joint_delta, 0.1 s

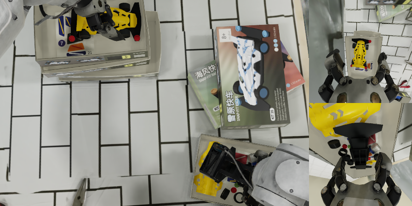R joints -37 -35 1 -119 -42 13 75, 245 -194 26, 5 -2 -100, 86 -50 5, 92. L joints 11 -68 -19 -56 34 -54 -50, 568 85 203, 13 -45 -89, -99 -9 -11, 106. Camera 213 25 940, 22 -1 -97, -4 -100 0

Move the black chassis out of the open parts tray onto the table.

R500500500500500499500460 L500500500500500500500499
